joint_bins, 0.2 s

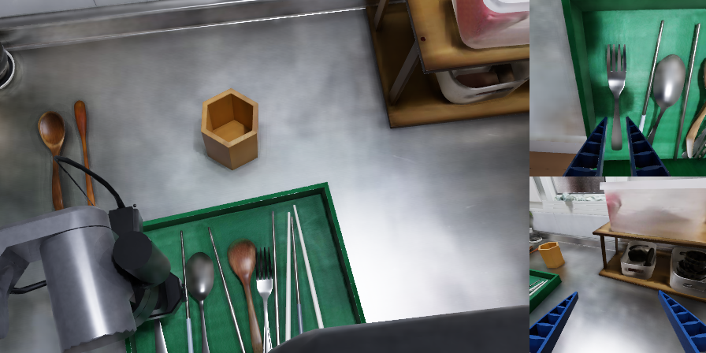R joints 22 -11 -61 -110 73 -81 15, 246 -409 204, 90 37 -25, 38 -93 -1, 101. L joints -46 62 -63 -132 59 84 7, 225 176 59, 0 0 -100, 10 -99 0, 22. Camera 140 28 841, 31 -4 -95, -12 -99 0

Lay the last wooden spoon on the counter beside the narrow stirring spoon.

128 128 128 128 128 128 128 255 115 109 119 135 127 133 113 58
